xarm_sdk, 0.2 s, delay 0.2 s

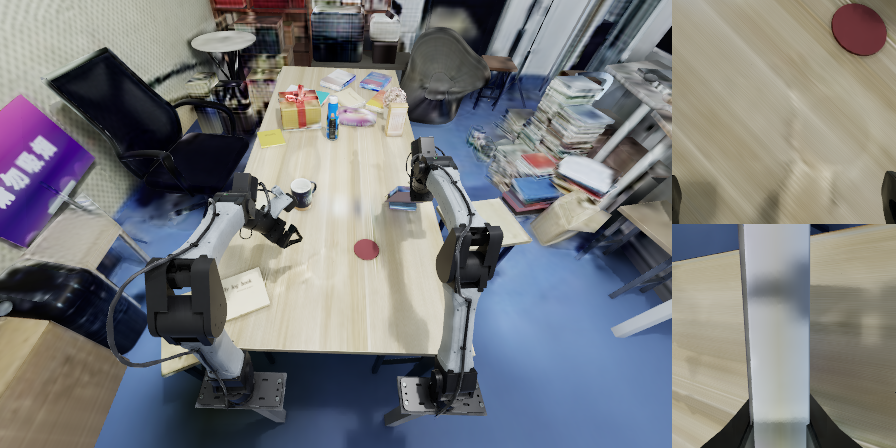R 556 -247 181, 54 -24 -81, -83 1 -55, 18. L 386 170 162, 37 -52 -77, -68 -72 16, 97. Camera -113 34 802, 64 -1 -77, 2 -100 3
right.set_servo_cartesian([556.0, -247.1, 181.4, -145.6, -11.1, -98.4])
right.set_gripper_position(157)
left.set_servo_cartesian([386.4, 170.0, 162.5, 168.1, -37.9, -36.0])
left.set_gripper_position(844)

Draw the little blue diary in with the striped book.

right.set_servo_cartesian([479.1, -247.4, 158.7, -151.4, -13.1, -97.3])
right.set_gripper_position(0)
left.set_servo_cartesian([386.4, 170.1, 162.4, 168.2, -37.9, -36.0])
left.set_gripper_position(848)
